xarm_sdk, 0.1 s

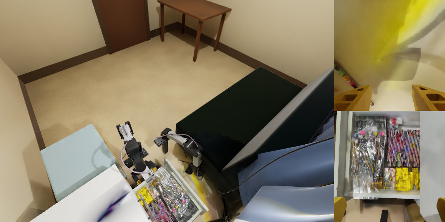R 281 -200 628, 48 1 -87, 2 -100 0, 94. L 316 213 57, -24 -5 -97, 34 -94 -3, 42. Camera 586 -286 1636, -49 39 -78, 63 78 0
right.set_servo_cartesian([281.4, -199.5, 627.5, -179.8, -29.0, 0.9])
right.set_gripper_position(850)
left.set_servo_cartesian([316.2, 212.8, 56.7, -177.9, 14.2, 20.2])
left.set_gripper_position(376)

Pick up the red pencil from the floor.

right.set_servo_cartesian([281.4, -199.5, 627.6, -179.8, -29.0, 0.9])
left.set_servo_cartesian([277.7, 214.8, 53.0, -177.7, 14.0, 20.8])
left.set_gripper_position(365)
